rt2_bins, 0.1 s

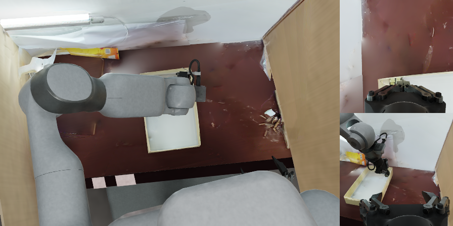R 125 -219 222, 85 13 -51, 14 -99 -2, 89. L 427 -115 20, 32 -25 -91, -90 22 -37, 0. Camera 123 16 1340, 16 -4 -99, -23 -97 0

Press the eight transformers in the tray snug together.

0 128 128 128 128 128 128 0 123 138 133 130 141 132 255
